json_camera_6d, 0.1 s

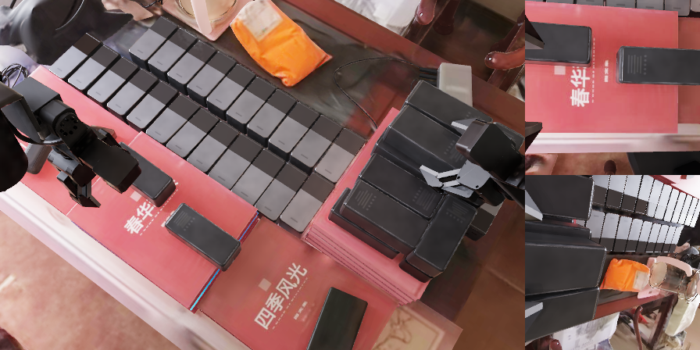R 277 -39 795, -41 -34 85, 57 -82 -5, 75. L -256 14 858, 14 47 87, -57 76 -31, 69. Camera 994, 0 -38 -92
{"right": {"position": [0.277, -0.039, 0.795], "rotation": [-0.711, -0.463, -0.529, 0.572, -0.819, -0.051], "gripper": 0.075}, "left": {"position": [-0.256, 0.014, 0.858], "rotation": [0.808, 0.456, -0.372, -0.572, 0.758, -0.314], "gripper": 0.069}}

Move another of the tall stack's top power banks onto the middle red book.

{"right": {"position": [0.270, -0.025, 0.796], "rotation": [-0.709, -0.472, -0.524, 0.572, -0.819, -0.037], "gripper": 0.074}, "left": {"position": [-0.256, 0.014, 0.858], "rotation": [0.808, 0.457, -0.373, -0.573, 0.758, -0.312], "gripper": 0.069}}
